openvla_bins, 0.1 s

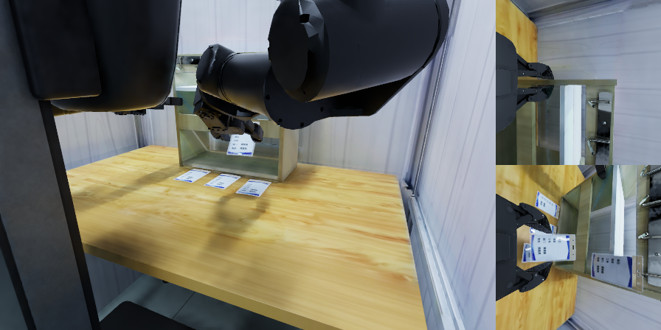R -15 -69 762, 23 26 94, 96 8 -26, 73. L -245 -225 970, 42 -17 89, 91 13 -40, 13. Camera 329, 0 -95 -31

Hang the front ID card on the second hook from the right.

128 114 129 142 127 124 90 128 128 128 128 128 128 0
